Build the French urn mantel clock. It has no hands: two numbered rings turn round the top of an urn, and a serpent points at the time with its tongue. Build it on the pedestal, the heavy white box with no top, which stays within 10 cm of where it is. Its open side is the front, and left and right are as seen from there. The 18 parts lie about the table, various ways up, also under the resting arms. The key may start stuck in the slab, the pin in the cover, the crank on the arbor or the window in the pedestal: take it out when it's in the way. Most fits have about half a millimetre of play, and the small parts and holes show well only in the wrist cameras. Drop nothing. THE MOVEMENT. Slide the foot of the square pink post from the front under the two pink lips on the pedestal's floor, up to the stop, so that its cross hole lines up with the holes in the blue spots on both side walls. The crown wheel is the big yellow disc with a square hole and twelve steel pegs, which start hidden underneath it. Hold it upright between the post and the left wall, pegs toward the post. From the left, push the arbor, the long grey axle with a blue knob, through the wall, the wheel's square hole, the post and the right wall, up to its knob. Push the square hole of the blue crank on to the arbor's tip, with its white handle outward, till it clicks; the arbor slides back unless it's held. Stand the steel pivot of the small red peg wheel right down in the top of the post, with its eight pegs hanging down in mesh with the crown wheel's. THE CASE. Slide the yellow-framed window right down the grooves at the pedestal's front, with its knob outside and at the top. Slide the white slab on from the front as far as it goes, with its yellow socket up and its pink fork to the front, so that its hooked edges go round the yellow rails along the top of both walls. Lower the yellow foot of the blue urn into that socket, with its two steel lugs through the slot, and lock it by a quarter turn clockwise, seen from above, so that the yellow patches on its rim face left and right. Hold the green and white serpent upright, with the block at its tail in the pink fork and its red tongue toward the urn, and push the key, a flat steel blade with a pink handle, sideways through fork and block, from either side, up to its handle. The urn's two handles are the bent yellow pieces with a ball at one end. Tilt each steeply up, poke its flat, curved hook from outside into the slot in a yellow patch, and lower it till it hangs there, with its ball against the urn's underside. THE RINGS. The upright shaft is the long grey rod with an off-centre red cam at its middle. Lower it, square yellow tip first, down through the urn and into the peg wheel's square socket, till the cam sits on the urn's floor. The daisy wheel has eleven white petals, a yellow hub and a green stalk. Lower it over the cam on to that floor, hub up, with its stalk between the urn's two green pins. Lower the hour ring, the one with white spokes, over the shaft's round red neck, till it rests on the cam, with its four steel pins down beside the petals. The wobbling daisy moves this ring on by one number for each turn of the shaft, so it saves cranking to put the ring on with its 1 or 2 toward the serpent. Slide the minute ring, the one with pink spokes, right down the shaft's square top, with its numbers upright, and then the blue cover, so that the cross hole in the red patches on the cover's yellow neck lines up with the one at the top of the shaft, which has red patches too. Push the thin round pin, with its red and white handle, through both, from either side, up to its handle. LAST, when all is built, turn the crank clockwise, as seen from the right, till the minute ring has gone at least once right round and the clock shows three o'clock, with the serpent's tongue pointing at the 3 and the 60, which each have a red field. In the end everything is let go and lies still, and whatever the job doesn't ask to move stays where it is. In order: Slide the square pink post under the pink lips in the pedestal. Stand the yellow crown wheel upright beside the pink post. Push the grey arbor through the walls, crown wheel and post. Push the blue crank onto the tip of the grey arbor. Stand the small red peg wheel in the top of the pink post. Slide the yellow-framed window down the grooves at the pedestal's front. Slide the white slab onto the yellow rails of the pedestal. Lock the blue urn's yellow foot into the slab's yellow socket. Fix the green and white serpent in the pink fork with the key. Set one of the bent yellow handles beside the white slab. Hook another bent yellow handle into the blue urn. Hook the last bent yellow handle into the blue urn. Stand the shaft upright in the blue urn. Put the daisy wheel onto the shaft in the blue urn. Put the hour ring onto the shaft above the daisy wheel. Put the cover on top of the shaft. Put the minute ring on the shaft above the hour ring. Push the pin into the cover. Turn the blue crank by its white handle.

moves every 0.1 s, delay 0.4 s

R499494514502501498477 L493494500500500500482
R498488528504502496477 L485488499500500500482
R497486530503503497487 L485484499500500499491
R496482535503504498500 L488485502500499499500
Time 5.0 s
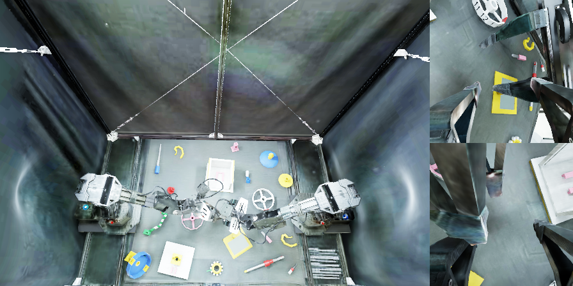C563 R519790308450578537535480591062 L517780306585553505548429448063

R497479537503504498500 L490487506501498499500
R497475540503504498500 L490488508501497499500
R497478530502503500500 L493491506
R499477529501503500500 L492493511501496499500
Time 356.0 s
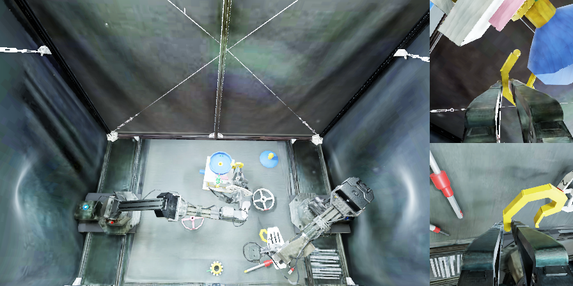C563 R571786274508596528481474595008 L534767355494512599431428505007

L499497500
hold
hold
hold
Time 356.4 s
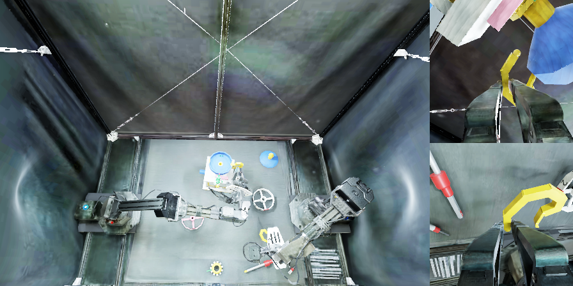C563 R571786274508596528481474595008 L534767355494513599431428505007

hold
L501499500500500496494
L501497500499500492494
L502496500499500490494
L502496500499500490494
L501498500499500493494
L500499500499500495494
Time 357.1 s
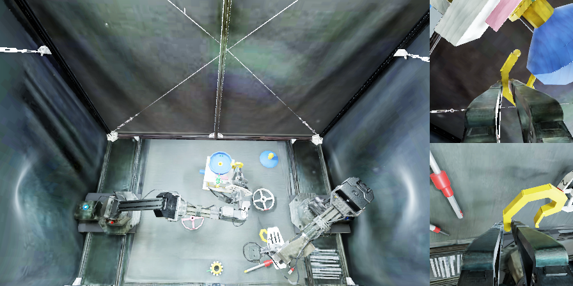C563 R571786274508596528481474595008 L534767355494513599430429506007

L500499500499500497494
L499501500
L499501500500500500494
L498501500
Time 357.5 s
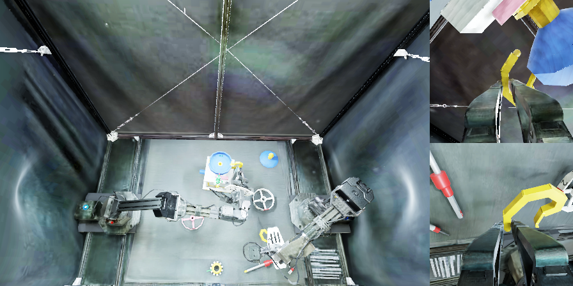C563 R571786274508596528481474595008 L534766354495515599424436506007

L499501500501500501494
L499501500
hold
L498501501500500502494
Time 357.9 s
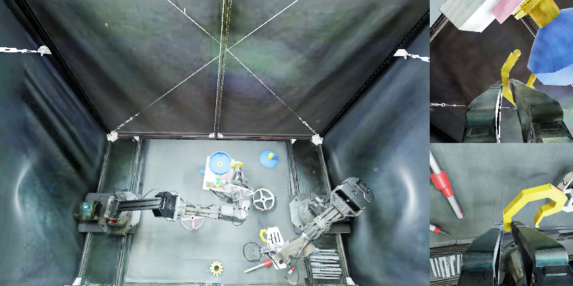C563 R571786274508596528481474595008 L534766354496516599423437507007

hold
hold
hold
hold
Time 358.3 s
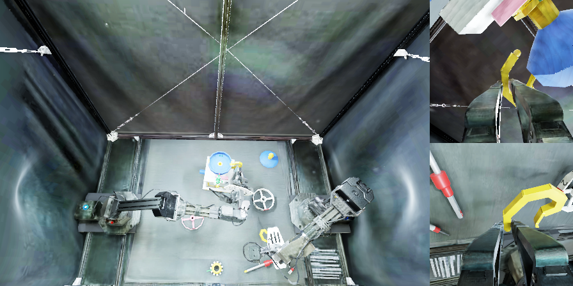C563 R571786274508596528481474595008 L534766355496515599423436506007

hold
hold
hold
hold
hold
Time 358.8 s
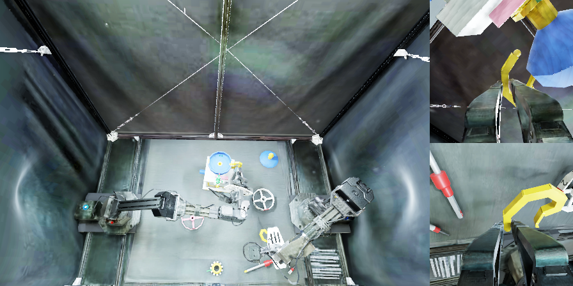C563 R571786274508596528481474595008 L533766355496515599424435506007

L500501500501500502494
L500502501501500503494
L500503500502500505494
L500504500502500506494
L500505500502500506494
L500505501503500506494
L500506502504500507494
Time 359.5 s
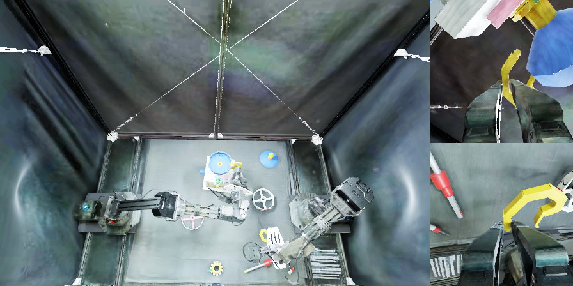C563 R571786274508596528481474595008 L533766355495515599426433507007

L500506501504500507494
L500507501504500507494
L500506501504500507494
L500507500503500508494
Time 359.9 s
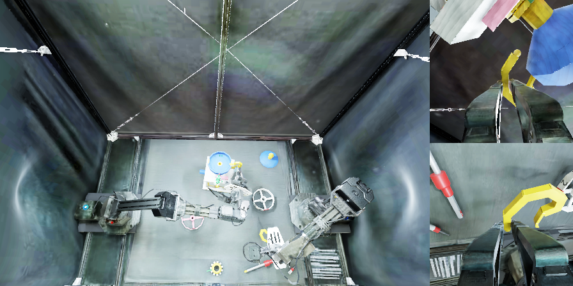C563 R571786274508596528481474595008 L533766355495514599429430507007

L500507501503500508494
L500506500503501507494
L500507501503501507494
L499507501503500507494
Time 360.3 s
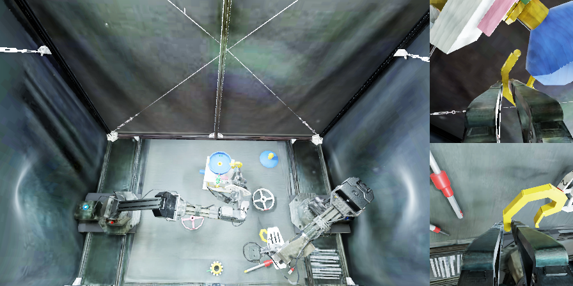C563 R571786274508596528481474595008 L532767355494512599434425505007

L499507501502500507494
L499506500502500507494
L499507501502500507494
L500506500502500506494
